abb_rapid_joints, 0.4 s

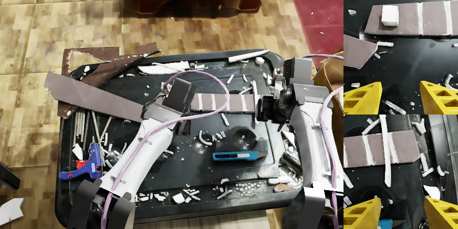R joints -6 113 100 -57 0 -2, 453 -246 98, 33 -4 -94, -9 -100 1, 51. L joints -23 113 90 -44 -9 -20, 438 37 69, 43 0 -91, -3 -100 -1, 46. Camera 71 17 866, 44 2 -90, 2 -100 -2
T_ROB_R: MoveAbsJ [-6.5,113.4,99.8,-57.1,0.2,-1.6], vmax, fine, tool0;
T_ROB_R: g_MoveTo 51.1;
T_ROB_L: MoveAbsJ [-23.3,112.5,90.2,-44.2,-9.4,-19.5], vmax, fine, tool0;
T_ROB_L: g_MoveTo 45.7;

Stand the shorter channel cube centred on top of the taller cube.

T_ROB_R: MoveAbsJ [-10.7,101.0,91.2,-56.1,-2.1,-5.8], vmax, fine, tool0;
T_ROB_R: g_MoveTo 51.8;
T_ROB_L: MoveAbsJ [-29.3,100.5,76.4,-41.3,-15.9,-30.3], vmax, fine, tool0;
T_ROB_L: g_MoveTo 46.3;
